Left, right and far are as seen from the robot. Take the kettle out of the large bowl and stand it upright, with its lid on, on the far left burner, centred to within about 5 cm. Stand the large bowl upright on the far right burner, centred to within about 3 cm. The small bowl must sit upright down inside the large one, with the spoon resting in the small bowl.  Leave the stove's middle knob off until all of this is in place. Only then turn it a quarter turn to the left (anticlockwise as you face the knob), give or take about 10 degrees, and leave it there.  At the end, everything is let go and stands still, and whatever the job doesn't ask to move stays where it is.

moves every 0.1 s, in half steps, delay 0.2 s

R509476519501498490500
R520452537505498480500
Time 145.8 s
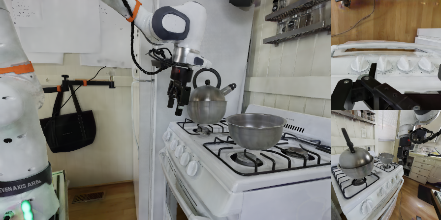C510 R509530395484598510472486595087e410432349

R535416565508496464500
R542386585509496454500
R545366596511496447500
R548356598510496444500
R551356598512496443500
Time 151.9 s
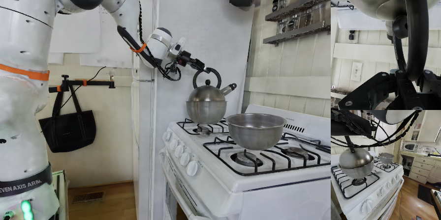C510 R558485464590542490508508599017e435440372

R499502499501502501483
hold
hold
hold
hold
hold
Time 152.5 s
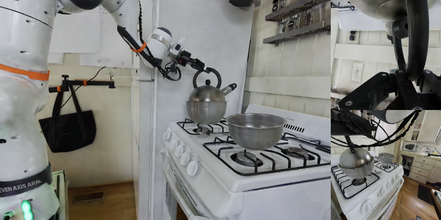C510 R558485464590542489508508599017e435440372

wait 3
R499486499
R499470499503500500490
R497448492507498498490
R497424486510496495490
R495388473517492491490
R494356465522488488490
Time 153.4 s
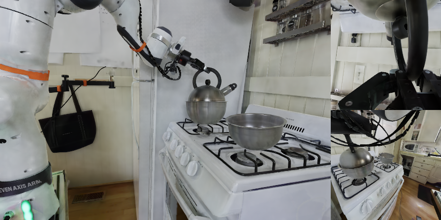C510 R558485463589544488510506599017e434440372

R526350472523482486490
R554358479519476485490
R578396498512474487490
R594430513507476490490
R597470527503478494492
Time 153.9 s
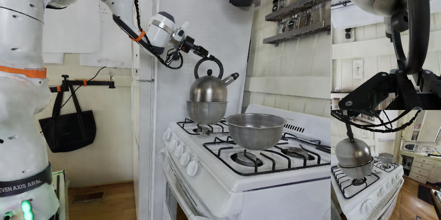C510 R561467460590543499505492600012e430437368

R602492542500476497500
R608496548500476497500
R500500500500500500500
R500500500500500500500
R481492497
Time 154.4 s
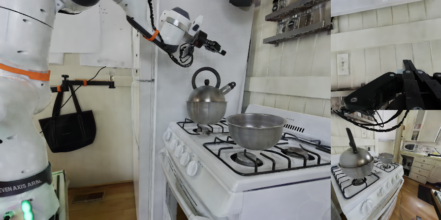C510 R576463462590542509495489599000e438441368

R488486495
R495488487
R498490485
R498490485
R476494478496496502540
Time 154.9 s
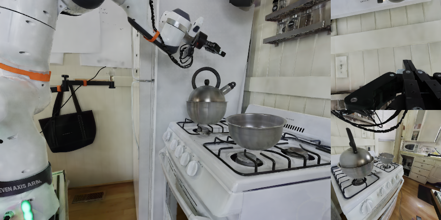C510 R575464464590543509495489599000e439441369

R455500472493490507540
R418510462488478516540
R390516451483470522540
R361524435478462526540
R340530423474458531538
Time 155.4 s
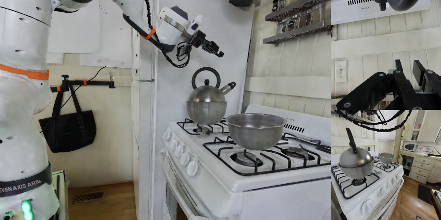C510 R569465462586549512491490599027e434439367

R338530422476460529528
R347528422477462525519
R377522433481470518509
R401522445482474513500
R440514464488484508500
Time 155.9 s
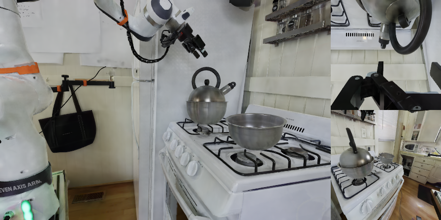C510 R543470452568569525469496595070e411432360

R469510480493490502500
R490504491496494499500
R498502496496494499500
R501498499497494497500
R501496499497494497500
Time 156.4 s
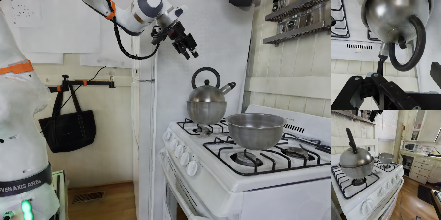C510 R533473447562574526463499593070e400432356

R501496499
R500496500
hold
hold
hold
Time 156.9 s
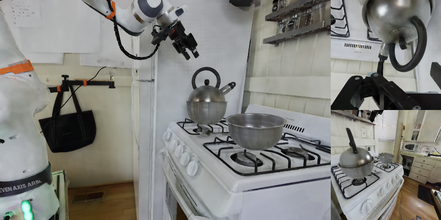C510 R533473446562574526460501592070e400432356

hold
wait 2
R510502509500508492500
R519506518499516486500
R532510527498528476500
R543516536500538470500
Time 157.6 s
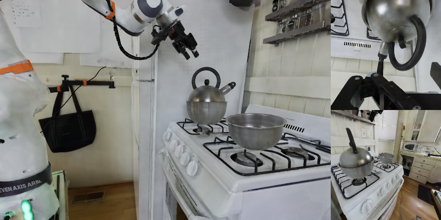C510 R533472447563573526461502592070e401432356

R553520546501542466500
R562518551503544462500
R570510551505544462500
R576504548507542466500
R580500543510536471500
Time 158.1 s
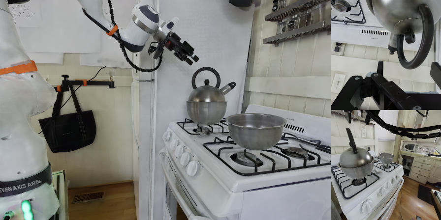C510 R538478453582557505485513598070e407433362

R584502542510530474500
R586508536510524480500
R586516533512518484500
R576516527512514490500
R567512521512510492500
